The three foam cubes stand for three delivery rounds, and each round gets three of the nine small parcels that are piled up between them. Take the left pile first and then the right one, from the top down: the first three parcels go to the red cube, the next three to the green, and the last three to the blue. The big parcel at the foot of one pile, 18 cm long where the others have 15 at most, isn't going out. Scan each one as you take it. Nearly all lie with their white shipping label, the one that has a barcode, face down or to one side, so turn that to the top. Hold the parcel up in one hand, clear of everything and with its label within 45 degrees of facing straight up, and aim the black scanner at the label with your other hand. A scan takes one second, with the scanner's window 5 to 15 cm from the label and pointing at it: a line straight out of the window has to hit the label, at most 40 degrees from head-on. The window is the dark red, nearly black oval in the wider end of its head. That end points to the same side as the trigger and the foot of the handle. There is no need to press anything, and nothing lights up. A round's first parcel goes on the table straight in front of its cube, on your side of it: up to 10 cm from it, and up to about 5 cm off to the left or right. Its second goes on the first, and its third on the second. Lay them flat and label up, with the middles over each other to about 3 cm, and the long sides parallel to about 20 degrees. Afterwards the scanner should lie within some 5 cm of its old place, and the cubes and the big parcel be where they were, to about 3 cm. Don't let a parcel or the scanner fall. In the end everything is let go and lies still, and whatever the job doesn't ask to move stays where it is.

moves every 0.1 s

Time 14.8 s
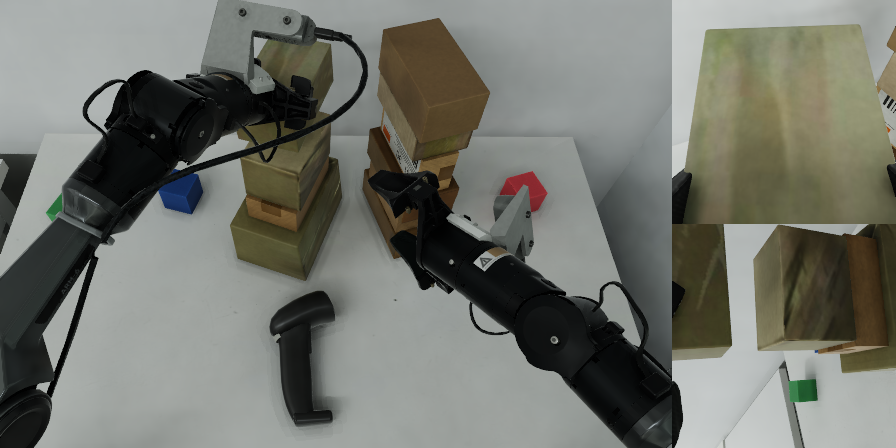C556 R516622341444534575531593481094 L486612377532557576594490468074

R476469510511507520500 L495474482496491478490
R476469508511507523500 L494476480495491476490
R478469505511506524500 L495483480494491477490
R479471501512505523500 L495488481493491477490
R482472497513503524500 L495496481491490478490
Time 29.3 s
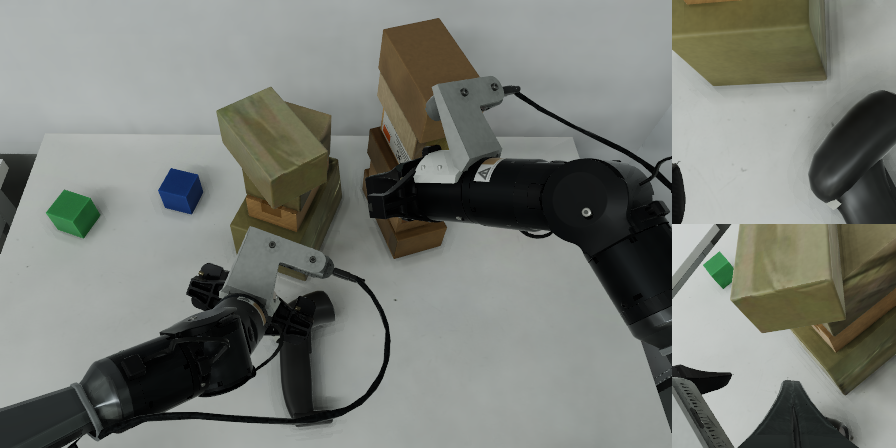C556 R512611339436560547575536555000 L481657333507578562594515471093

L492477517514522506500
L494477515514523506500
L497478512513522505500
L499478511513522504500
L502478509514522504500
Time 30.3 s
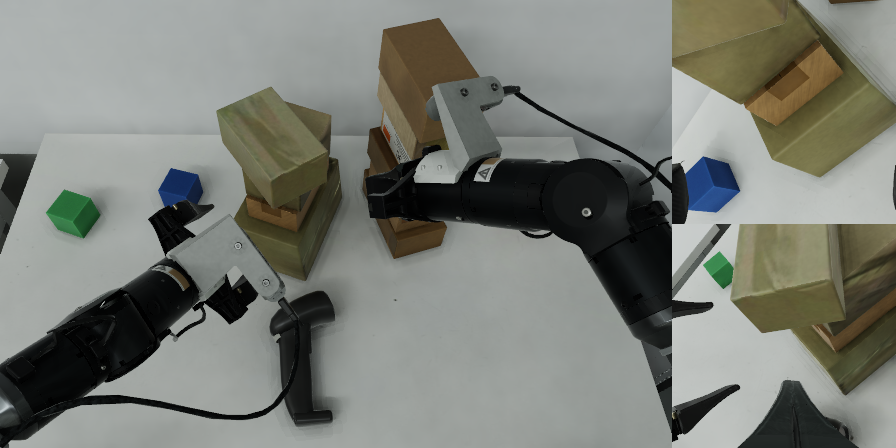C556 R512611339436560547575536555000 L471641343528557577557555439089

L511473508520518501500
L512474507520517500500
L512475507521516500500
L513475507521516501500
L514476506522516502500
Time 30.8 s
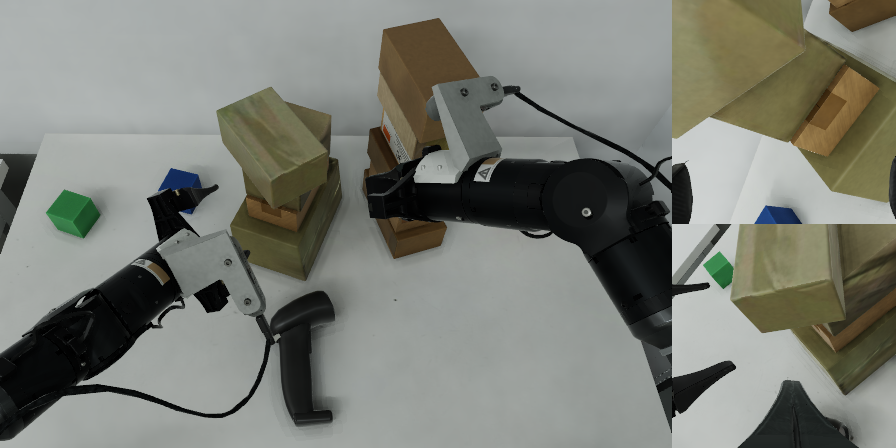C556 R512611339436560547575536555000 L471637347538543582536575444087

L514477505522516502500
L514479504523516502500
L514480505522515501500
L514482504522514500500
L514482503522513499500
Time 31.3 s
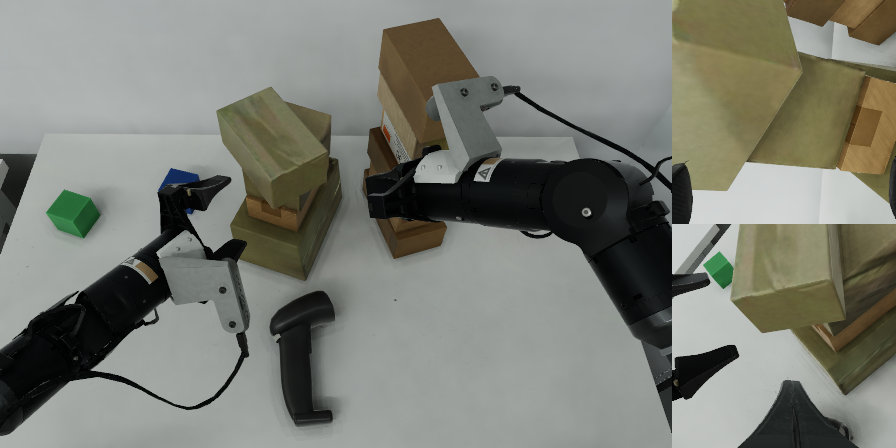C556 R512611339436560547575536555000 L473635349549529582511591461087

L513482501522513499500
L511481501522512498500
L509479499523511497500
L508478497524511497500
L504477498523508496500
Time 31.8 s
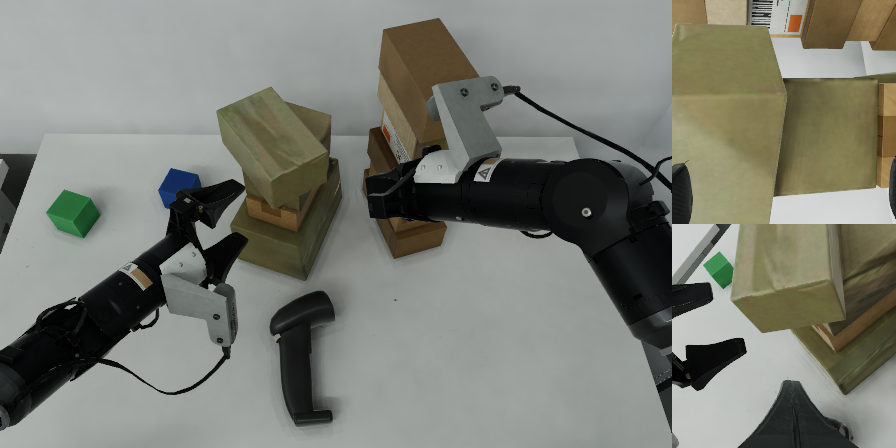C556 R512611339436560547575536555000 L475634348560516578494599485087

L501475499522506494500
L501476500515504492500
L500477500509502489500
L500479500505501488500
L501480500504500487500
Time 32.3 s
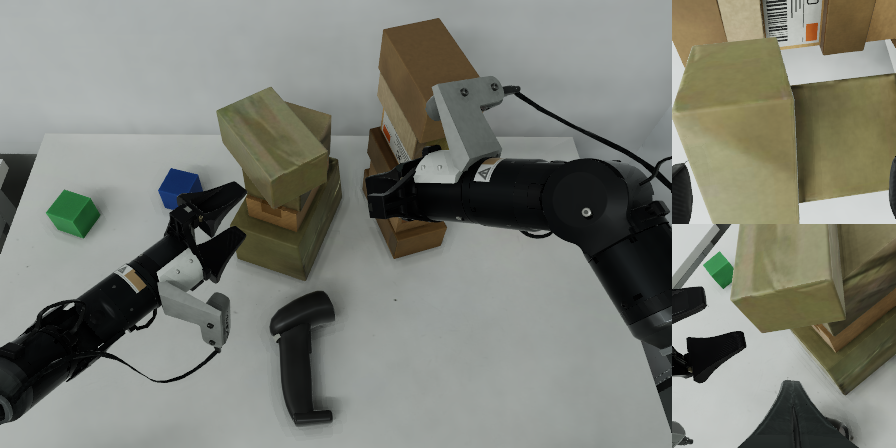C556 R512611339436560547575536555000 L475633348564509576489599498087

L501480500504500487500
L501480501504500487500
L500481501503500489500
L500484500503500491500
L500489500502500494500
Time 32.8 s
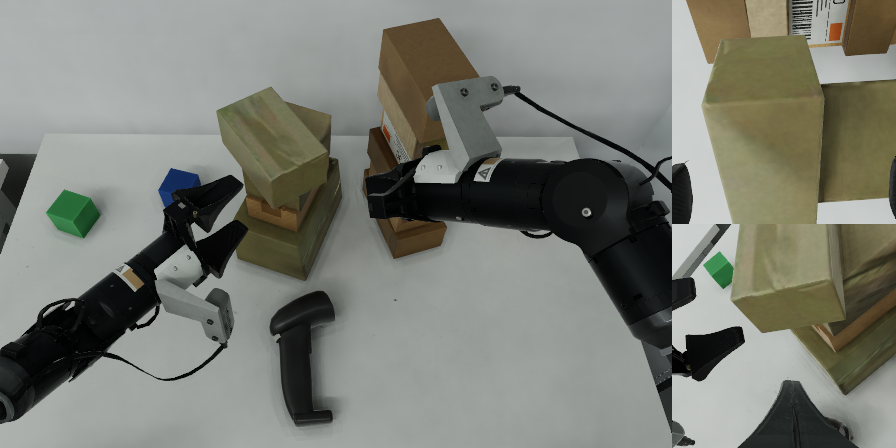C556 R512611339436560547575536555000 L475630348564503577496600500087

L500492500502500496500
L500497500
hold
hold
hold
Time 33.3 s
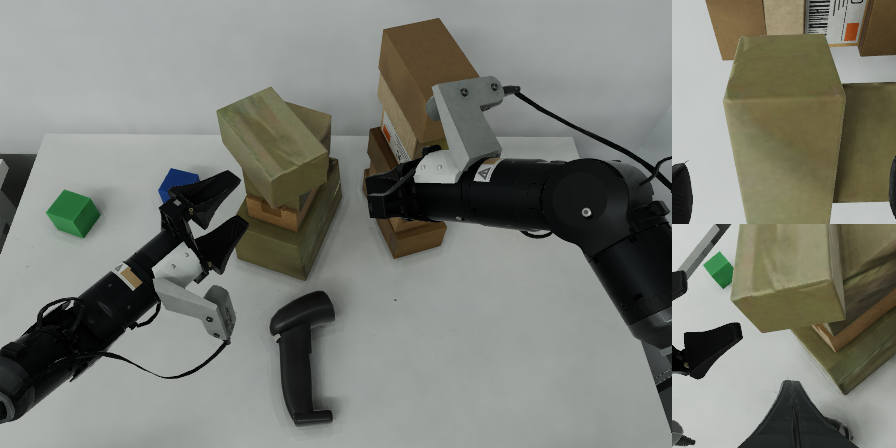C556 R512611339436560547575536555000 L475628348564499577500600501087

hold
L509498508500500500500
L517495516499500499500
L522492522
L523491523
L520492520502500500500
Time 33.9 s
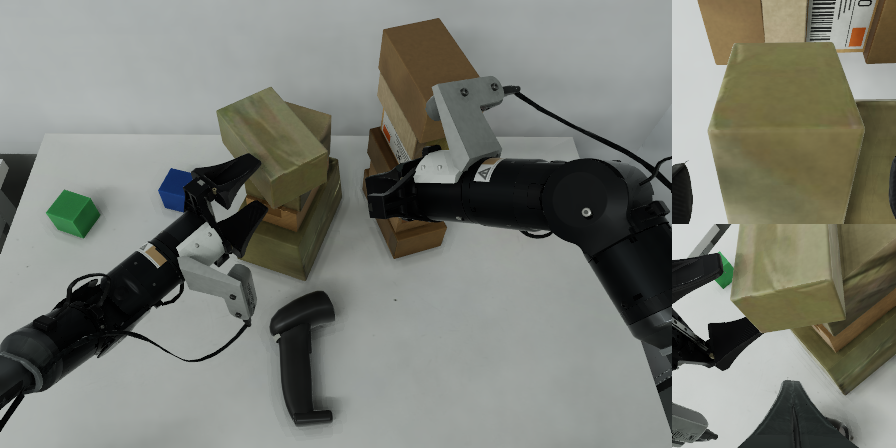C556 R512611339436560547575536555000 L481628355564500577501600499087

L517493517
L514492512
L512491510
R501505499503504501500 L508490505
R502510497506508501500 L505490502
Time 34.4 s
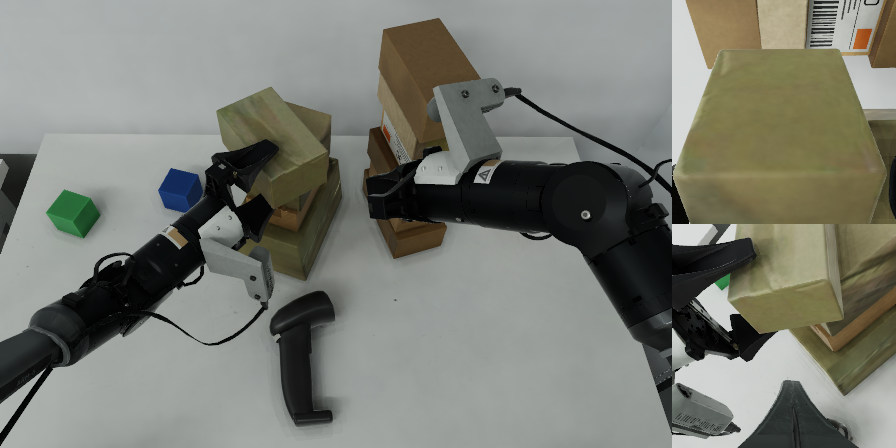C556 R512612339437560549576536554000 L485629360563500577501600499087

R504515494511512503500 L504490499502501501460
R506517491515514505500 L504490499502501500460
R511516492519514507500 L504491498502501500460
R515513494522514508500 L503494498501501501460
R516509495524511509500 L502493498502501500460
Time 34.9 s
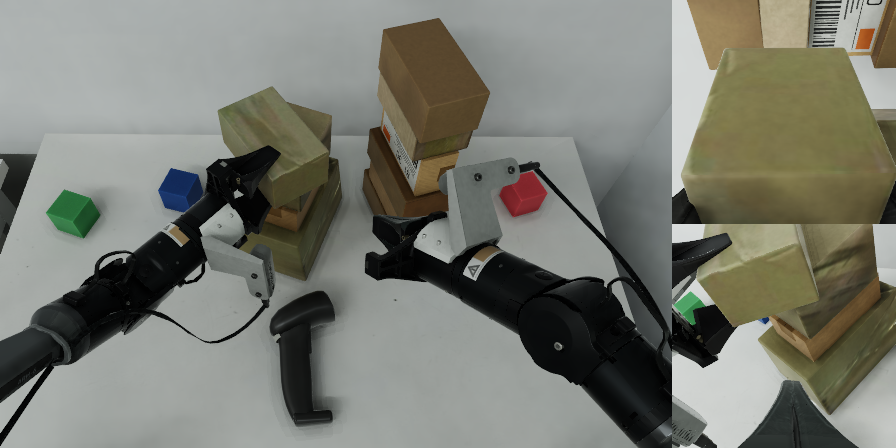C556 R515622334443545569582534546000 L486628361563500577501600500058

R516506494525508510500 L502493498502501500460
R514502492526503510540 L502483497
R513499489525500512540 L501472496
R511494484524496514540 L502461498499500498490
R512490480524493515540 L503456502497499496490
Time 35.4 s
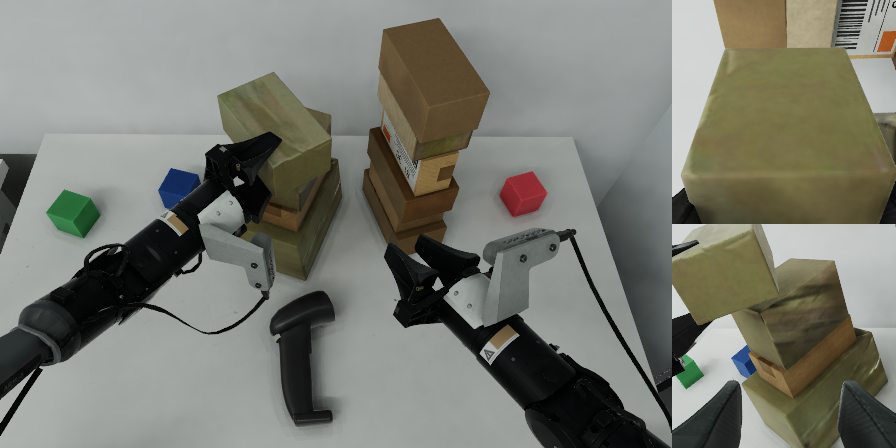C556 R522627331445519581581535547044 L486622361564500577501600500058

R516485477522494516540 L507460509491497493490
R519482475520494517535 L509466514486494490490
R519483474518494515518 L508471515483492487490
R518487473515494514506 L506474515482491485490
R508492480510494509500 L504479514481491484490
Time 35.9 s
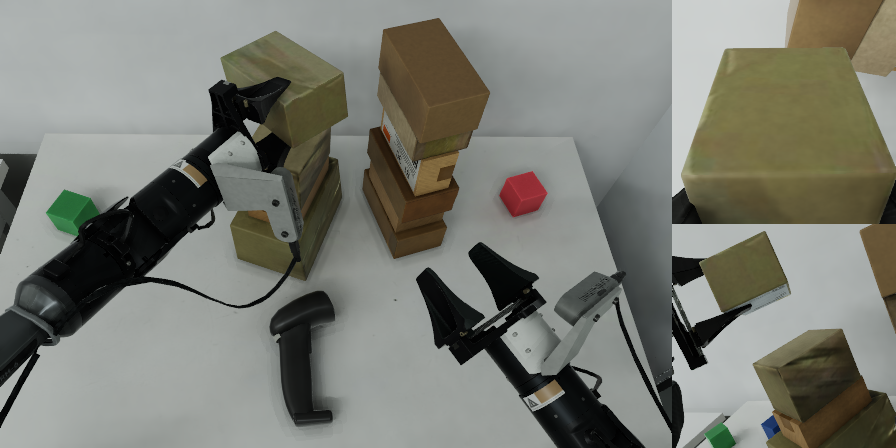C556 R533622324444486581572541556093 L490607366558504582515598485058

R500495487506494504500 L504483513481491484490
R496498493503496501500 L503486510482491485490
R495500496502497500500 L503487508484492486490
R496502497 L503488506484492486490
R496502497 L503488504484493485490
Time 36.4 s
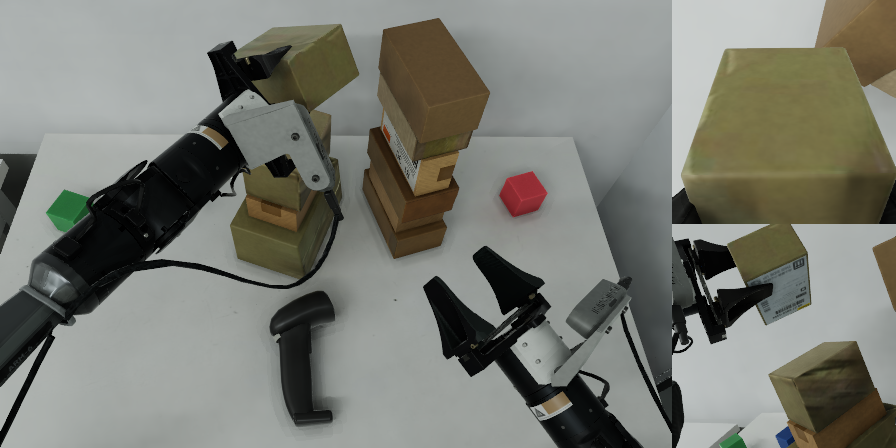C556 R534620321442480579568540561093 L493599370548513587542583464058

R496502498 L503490501484493485490
R497503500 L504491500484494485490
R498503500 L505492498484494485490
R499502500 L506493496485494486490
R499502500 L507494494484495486490
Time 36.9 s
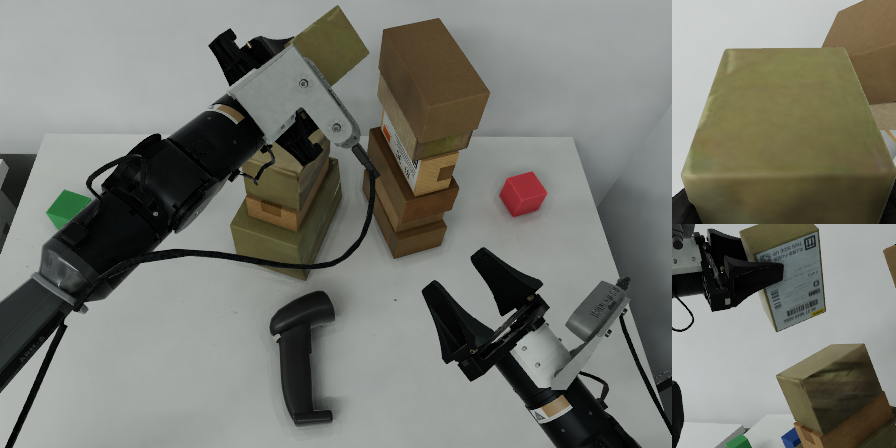C556 R533620320441478577567539563093 L495597369544524587563561452057

L507495493484496486490
L507497492484496486490
R501501501 L507498490485497487490
R500501501 L508500489484497487490
L508500489484498487490
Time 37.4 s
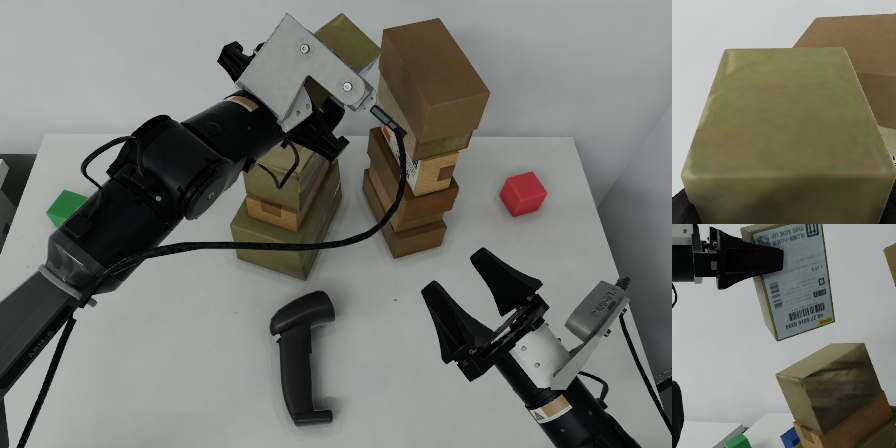C556 R533620320440479577568539563093 L500597365545536582577531444057

L509501487484498487490
L509502487484498487490
L510503486484499487490
L510504485484499487490
L510504485484499487490
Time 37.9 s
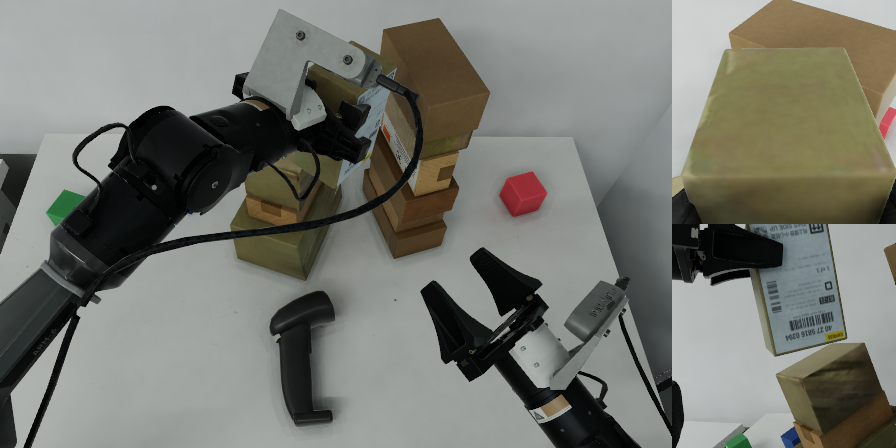C556 R533620320440479577568539563093 L504600360551545573581502442057

L510504485483499487490
L509504485483499487490
L509504486483499487490
L508505486483499487490
L507505486483499487490
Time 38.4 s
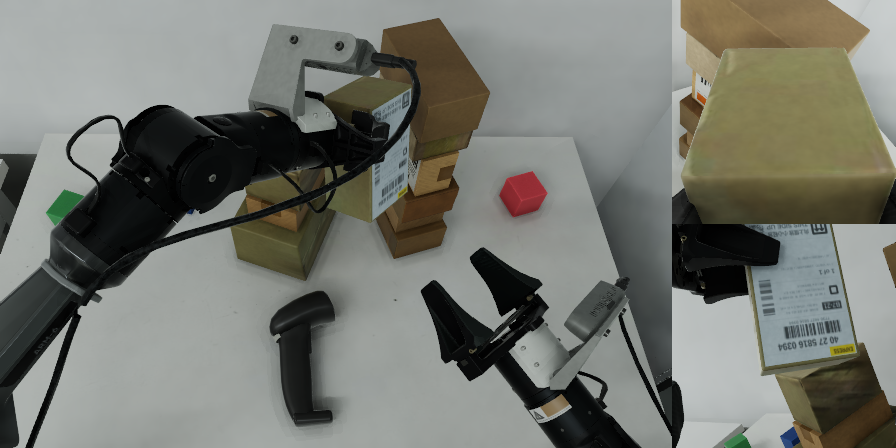C556 R533620321441479578568539562093 L510603352561552560579467449057

L507504485482500487490
L506504486483500488490
L503503490488500492490
L501502492490499493490
L500502493491499495490
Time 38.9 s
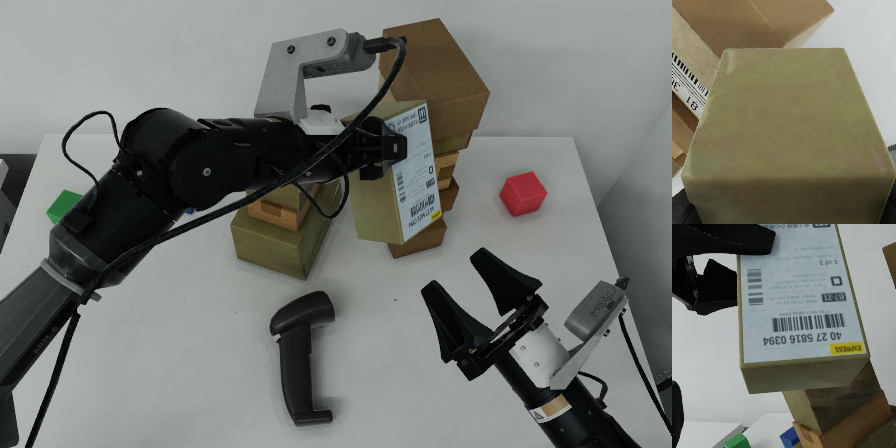C556 R533620321441479578568539562093 L514604346569553549572445458057

L500502493491500495490
L500501492492500495490
L499501495494500496490
L499502495494500496490
L500502495493500496490
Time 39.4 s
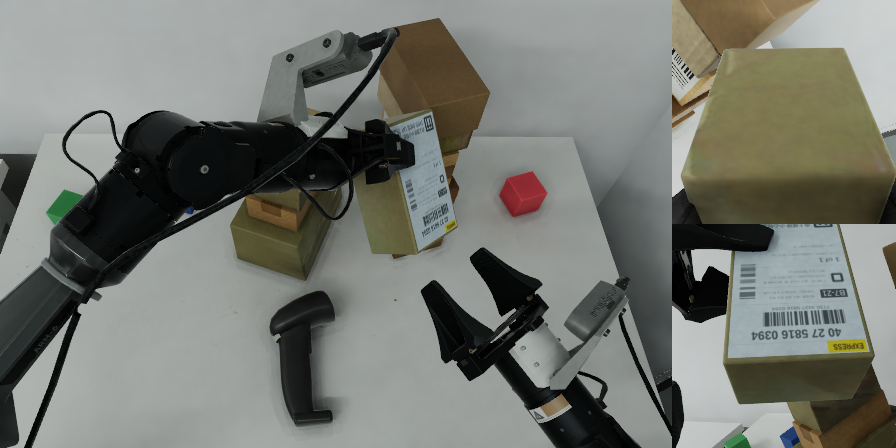C556 R533620321441479578568539562093 L516604344572553544569437464057

L500502495494500496490
L498501497496500498490
L496501499
L495501500
L495501500
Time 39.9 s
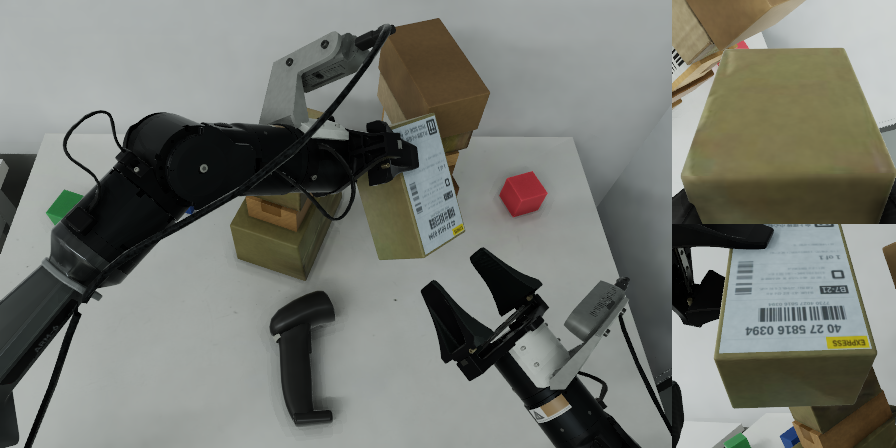C556 R533620321441479578568539562093 L517605343574553542566432468057

L496501500
L496500500
L497499499
L498499499
hold
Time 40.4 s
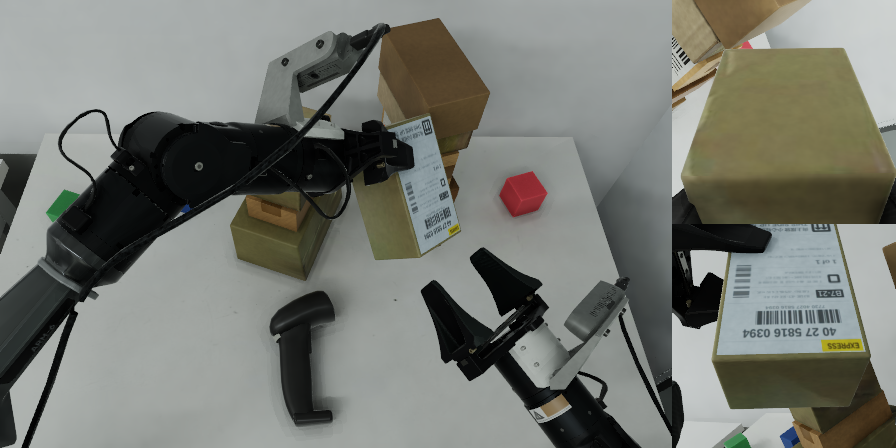C556 R533620321441479578568539562093 L516605343574553542567432469057

hold
hold
hold
R497499504500499499500
R495498508
R494495509500499498500
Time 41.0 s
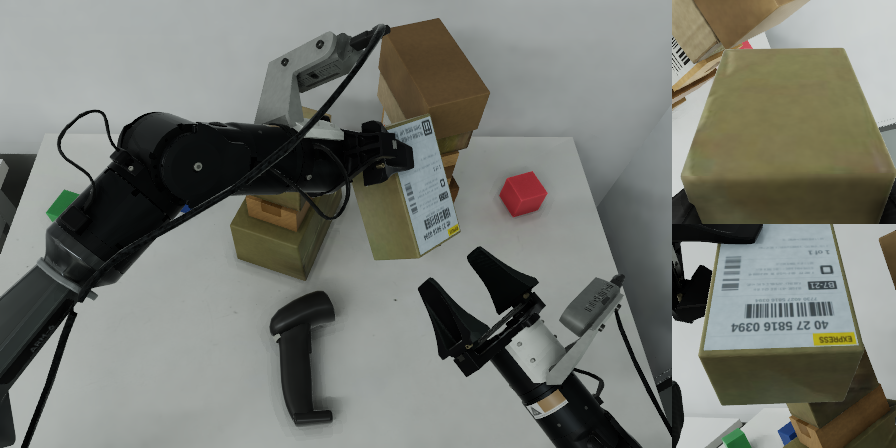C556 R532621322440481578568540562093 L516605343574553541567432469057

R494492507
R494492506
R494493506
R495492507
R496491508
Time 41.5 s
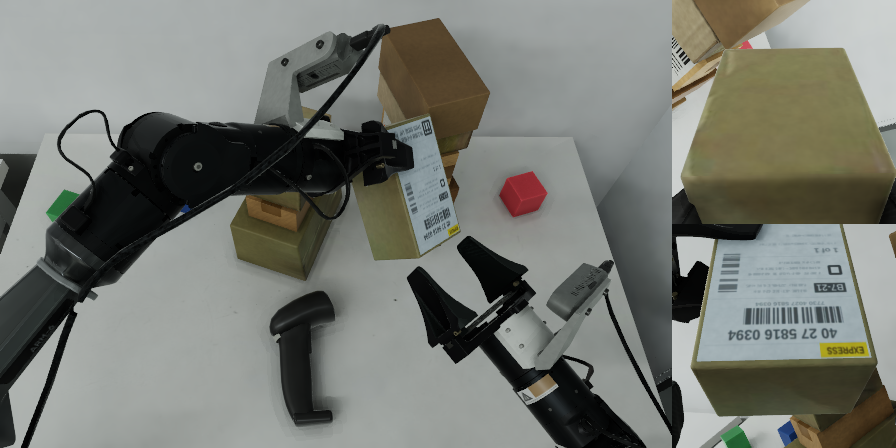C556 R530621325439482577568539562093 L516605343574553541567432469057

R497492506
R498493503
R499493500
R500492500
R500492499
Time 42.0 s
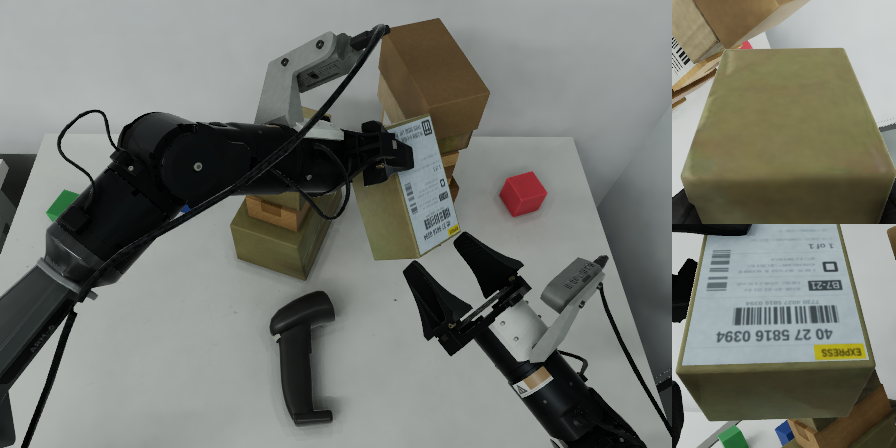C556 R529621326440483578568539561093 L516605343574553541567432469057

R500492499502499501500
R499493499
R499494499
R500496499
R501498499
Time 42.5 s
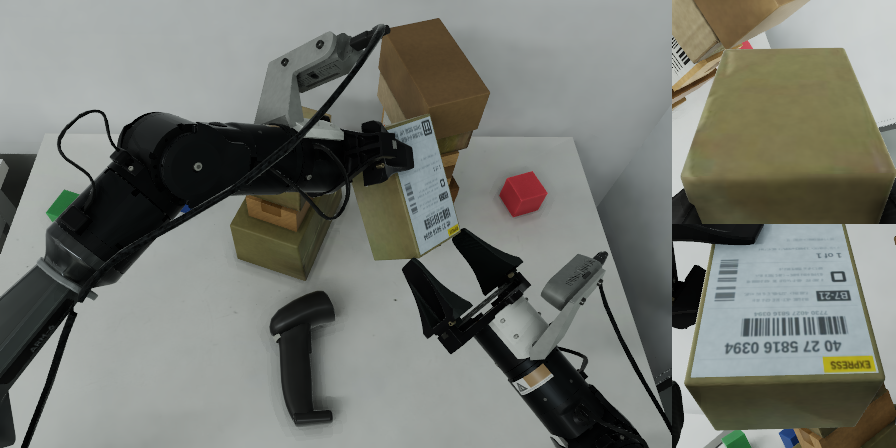C556 R529620326439482577568539562093 L516605343574553541567432469057

R501498499
R500498499
R500498499
R500498499
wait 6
R497497502504501502500
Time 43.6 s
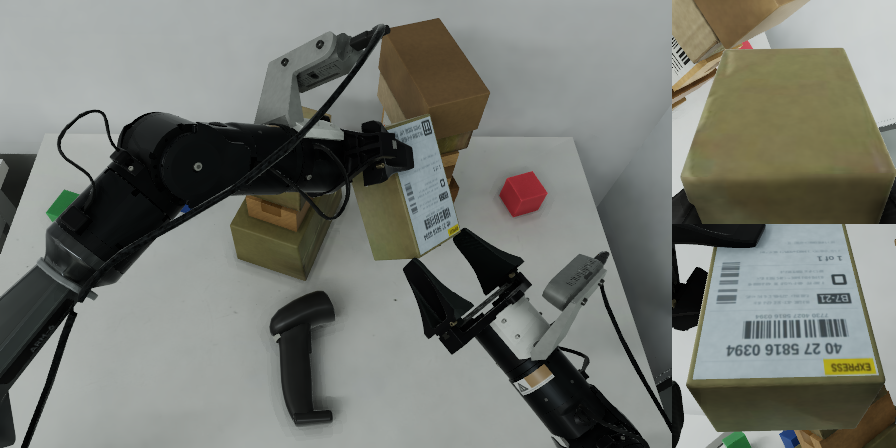C556 R529619326439481577567539563093 L516605343574553541567432469057

R494493503507502503500
R489492512506502502500
R486495520502502501500
R485497522
R486499520
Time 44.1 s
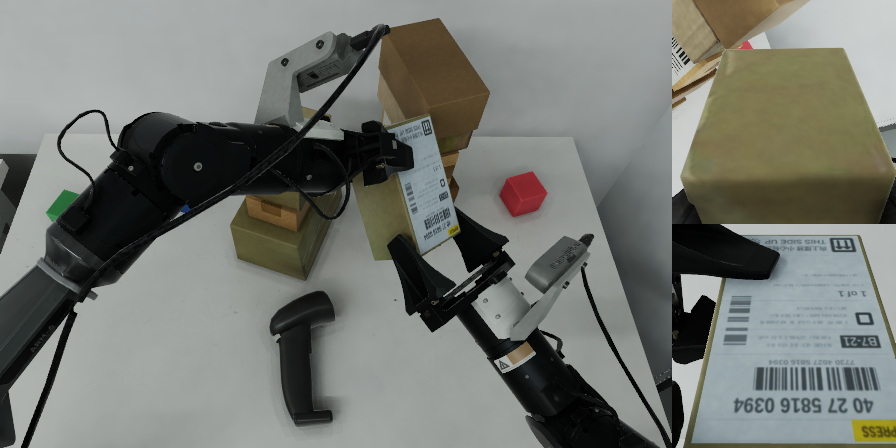C556 R525615331441475576567537564093 L516605343574553541567432469057

R489500516
R490500513
R493500507
R495501503
R497503501500500498460
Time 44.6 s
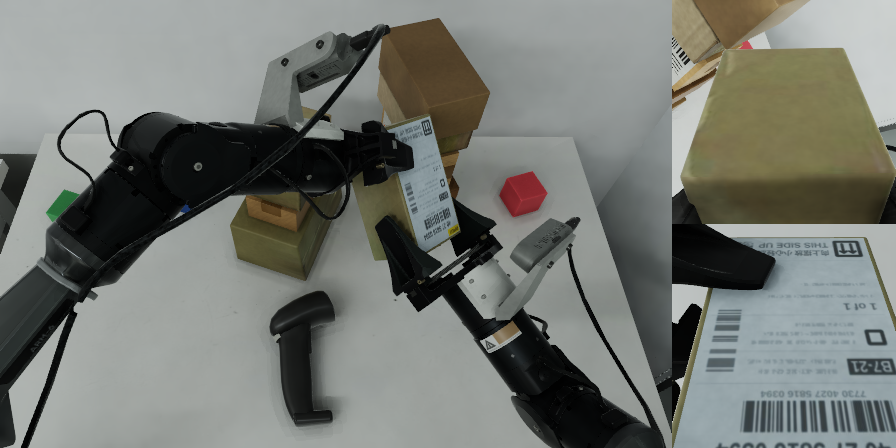C556 R522614335441474577567538564086 L516605343574553541567432468057

R497504501499500498460
R497504500499500498460
R496504500499499498460
R497504500500499498460
R497503500500499498460
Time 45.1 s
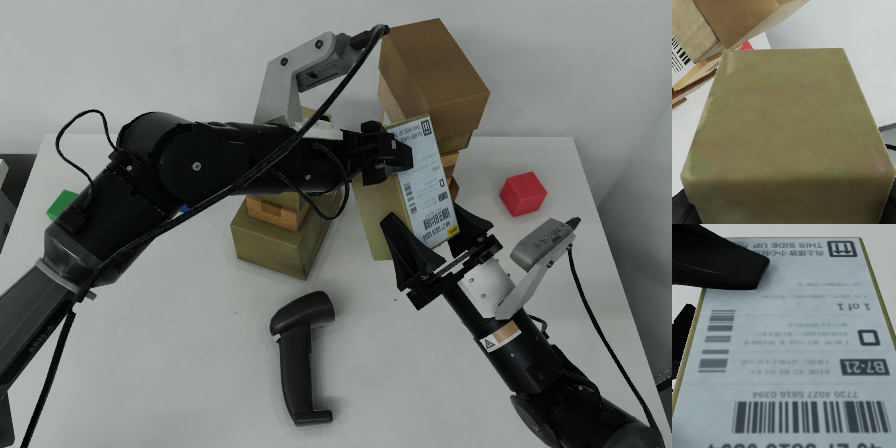C556 R522614336442474577568538563079 L516605343574553541567433468057

R498503500 L501500500500500500526
R498503500 L501500500500500500526
R498503500 L500500500500500500521
hold
R501498499
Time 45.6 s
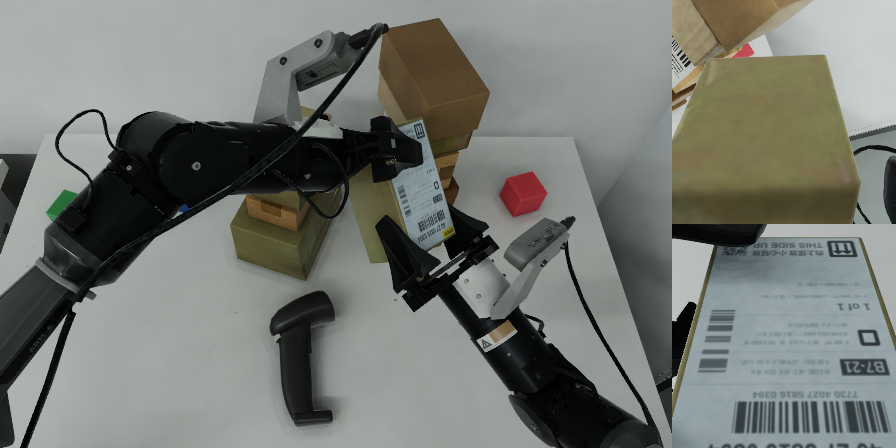C556 R521616336441477577568536564079 L516605343574553542567432468082

R502497499
R501497499
R501498499 L492496495
R501498499 L484492491500501501500
R501498499 L475486484
R500498499 L468483480499501502500
R500498499 L475488483
L477503484497499504500
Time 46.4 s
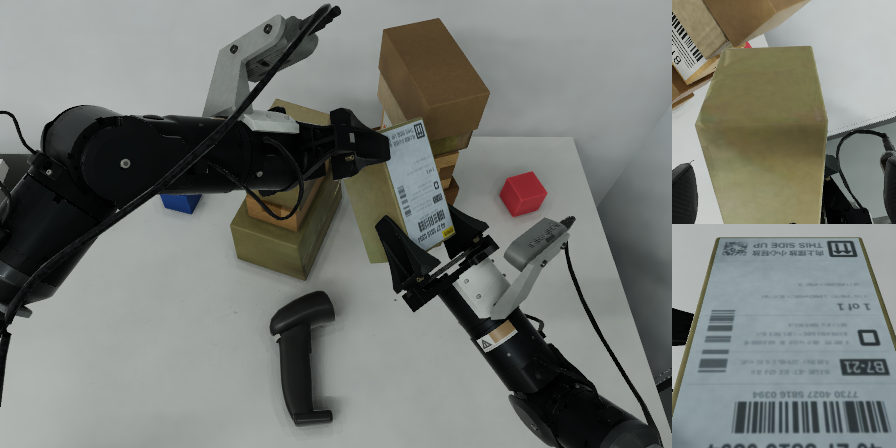C556 R521615336440476577568536564079 L506597337574552543566432468082

L476518485494497506500
R498496501499501498490 L476532483492495507500
R495493504498502496490 L477539483492494507500
R493490506498503494490 L479542484493493507500
R492489508497504492490 L480542486494493507500
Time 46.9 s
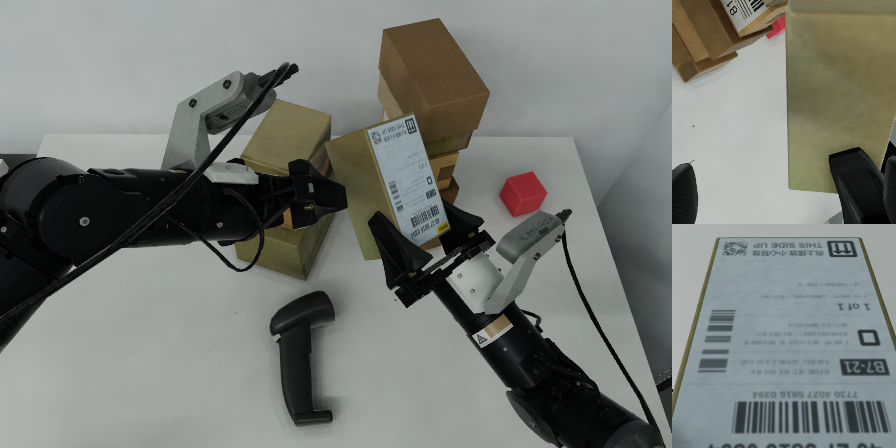C556 R519614336440480577570534563079 L496607329567561543573435479082

R492489509496505490490 L482543486494494508500
R492489509495505488490 L483544486494495508500
R495492506496504491490 L489533491495497506500
R498492504496503490490 L490534492496497507500
R498491503496503489490 L489539490495497509500
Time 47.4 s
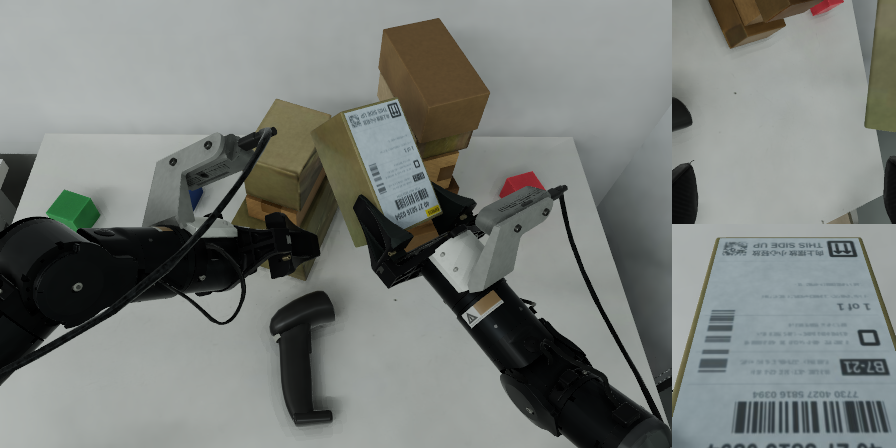C556 R516611339442493581577528558079 L489619323560567543578438488082

R498489502496504487490 L487547488494497511500
R499491501498503490490 L491538492495498509500
R498491497497501490490 L492538492496498510496
R496490493497499489490 L492542490496498511500
R494488490496498487490 L490549487495498514500
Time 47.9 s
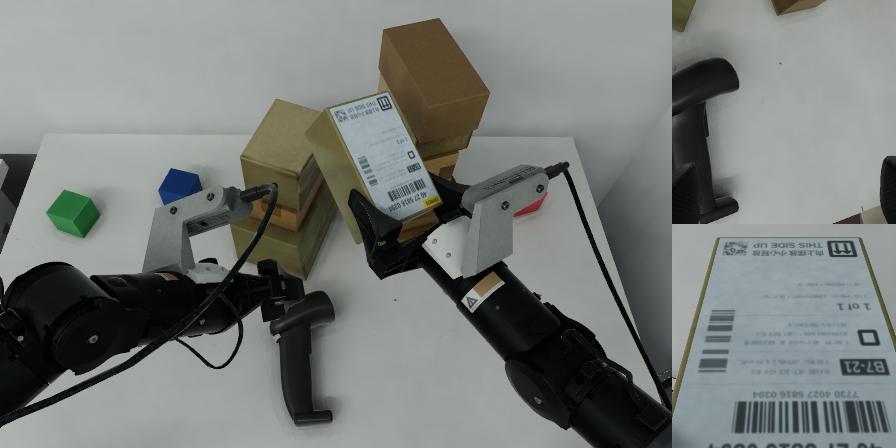C556 R515609338443507582581519555079 L486632317552575541583445495079

R495490492498498490490 L492539491496499512500
R496493492498498491490 L494540492497500514500
R497494490497497491490 L496544492498501516500
R496493489497496489490 L496552490497500519500
R498493491498497492490 L495544494498500517500
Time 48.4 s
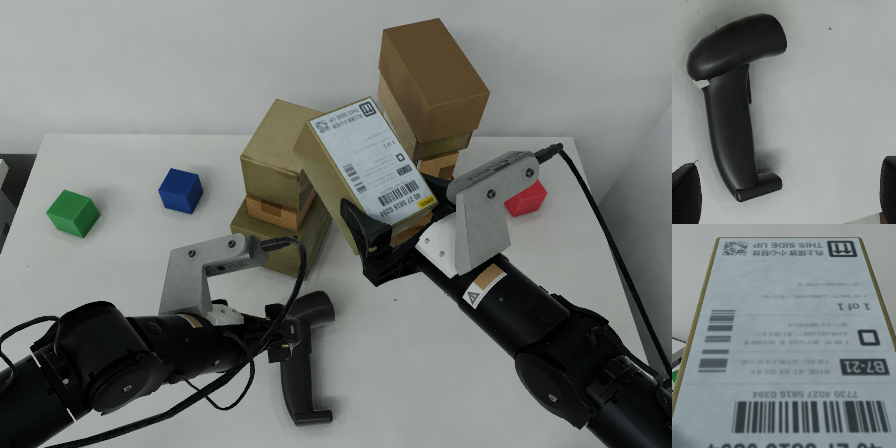C556 R513607335441517579581513557079 L485644312543582539589455497079

R499494494500498495490 L496541497499500517500
R500496497 L497540499500499518500
R501495498 L497543499500499520500
R501495499 L496544500500498522500
R501495499 L500543504502497523500
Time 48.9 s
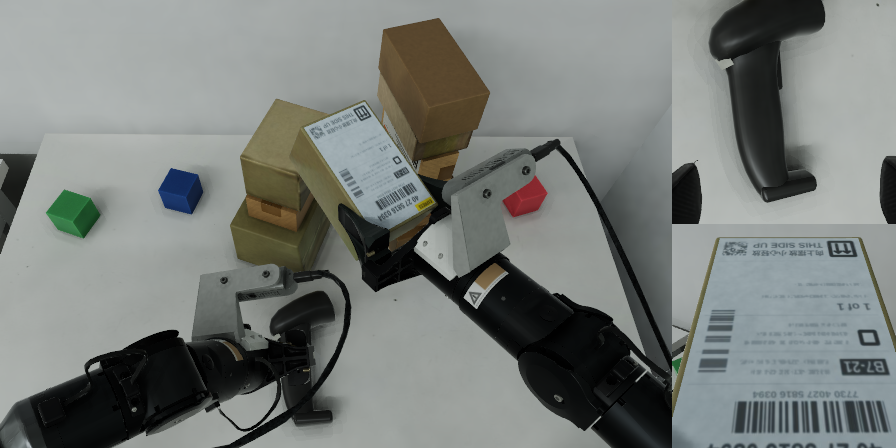C556 R512607334440520578580510559079 L487656310528588539595469500079

R500495499 L502540507504495524500
R500497499 L503534510505495523500
L500526511506495520500
L496521511506495517500
L493519510507496516500
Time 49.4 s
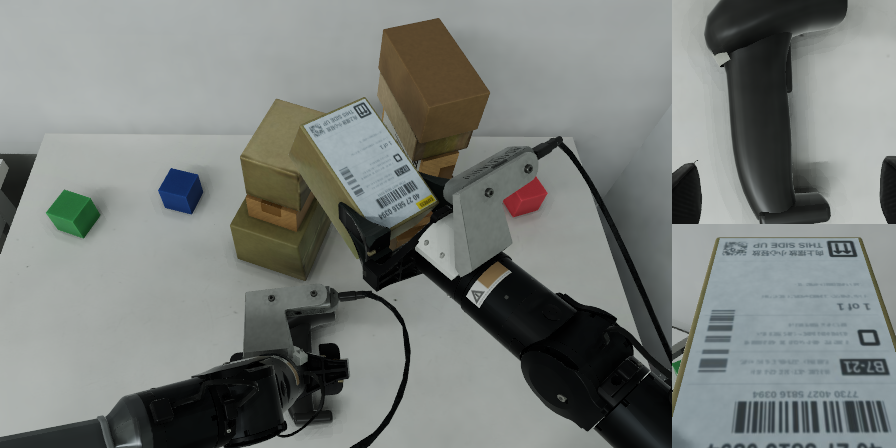C556 R512606333440520578580509559079 L492665311514590542598483505079

L491516510507496516500
L490514510507497516500
L489513510507497515500
L489512510507497515500
L488511510507497515500
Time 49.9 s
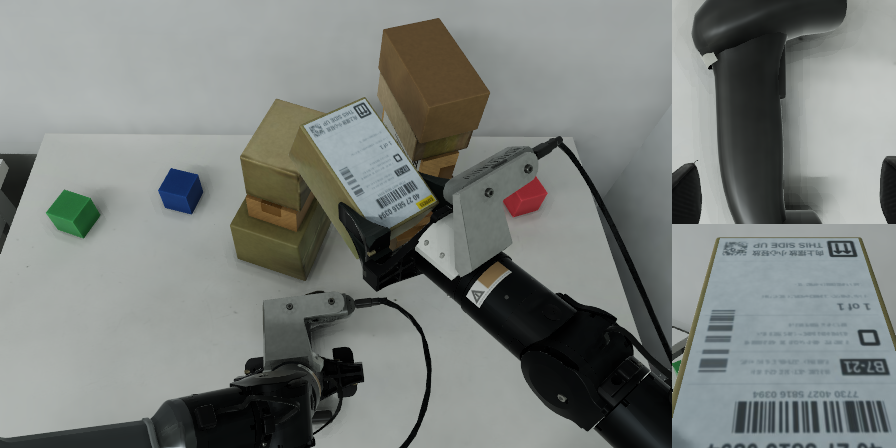C556 R512606333440520578580509559079 L496670312508589546599487508079

L487509510506497515500
L485506509506498514500
L483504509506499513500
L482503508506499513500
L482503508505500513500
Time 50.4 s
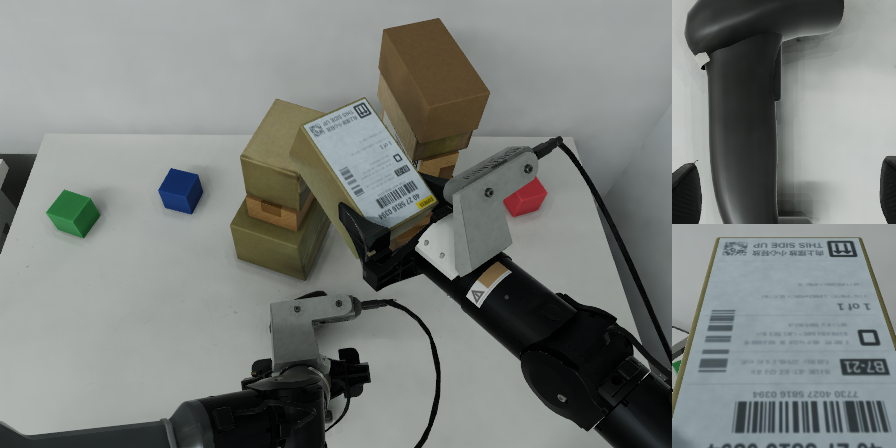C556 R512606333440520578580509559079 L496671312505588547599489510079

L482504508505500513500
L484502507504500511500
L488500505503500508500
L491500503502500505500
L495500502501500503500
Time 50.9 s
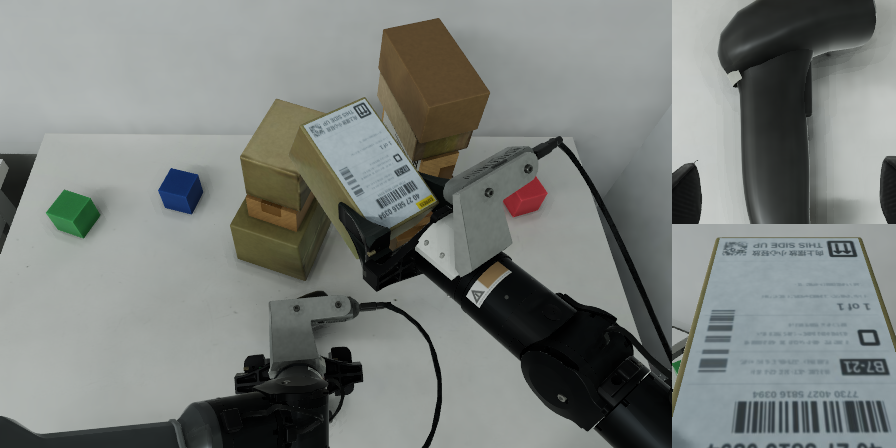C556 R512606333440520578580509559079 L493671314497587550600498510079

L497501501
L498501500
hold
hold
L497510508500499500500
L495520516
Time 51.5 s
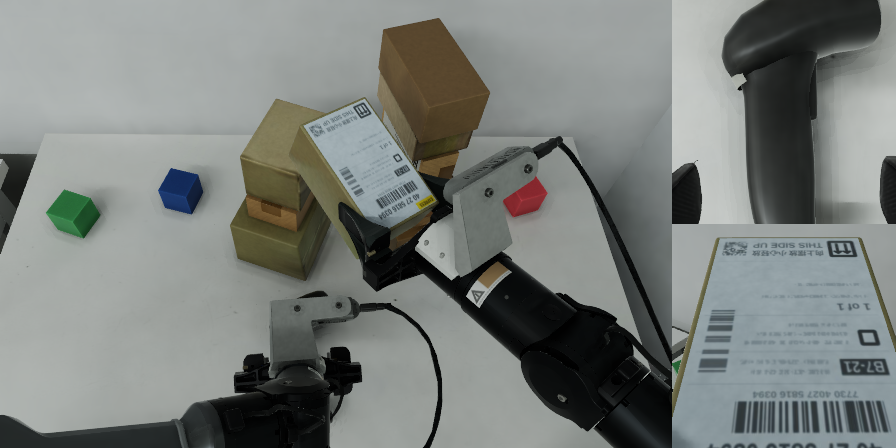C556 R512606333440520578580509559079 L492672315495586550600500509079

L495529520500498500500
L496534522
L497530519
L498526516
L498520512499498497500
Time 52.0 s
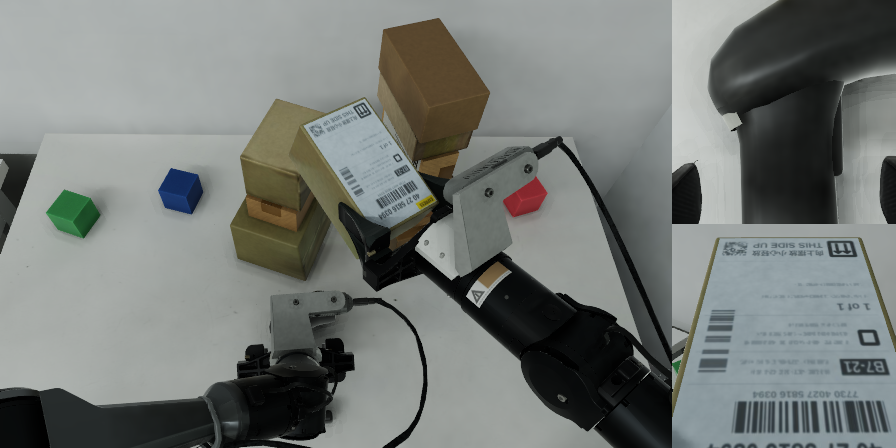C556 R512606333440520578580509559079 L491683322494586550600501510079

L498516510499498497500
L498510506500498498500
L498505503
L498502501500498498460
L498501500499498498460
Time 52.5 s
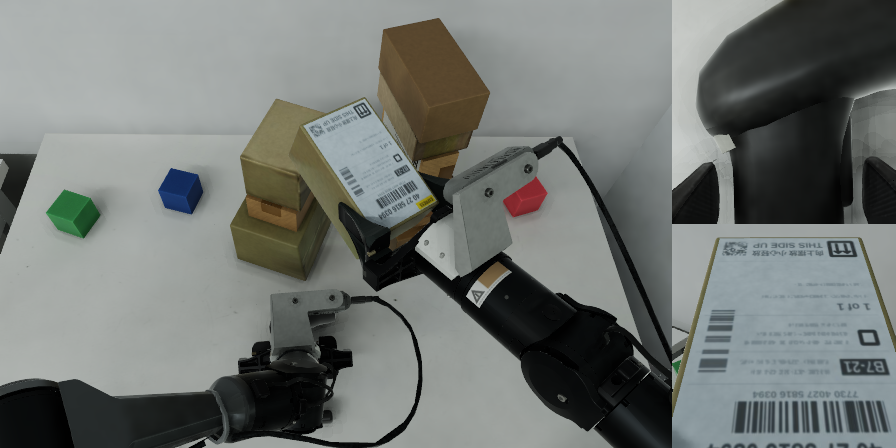C556 R512606333440520578580509559079 L490687324494586551599501510059

L498501500499498498460
L499500500499499498460
L499500500499499498460
L499500500499499499460
L500489499
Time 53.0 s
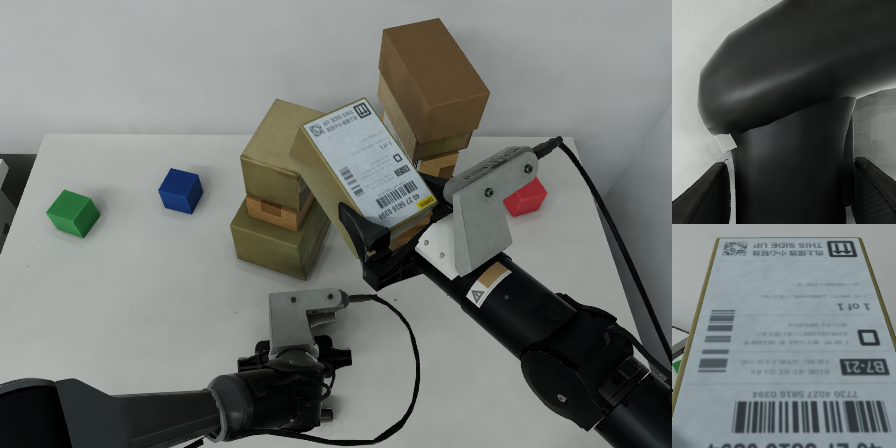C556 R512606333440520578580509559079 L490687324495586550599499510054

L500477499
L497466499500501500490
L496456501502502500490
R497508501498499497490 L484460500505507502490
R493516501497498495490 L473469499507511506490
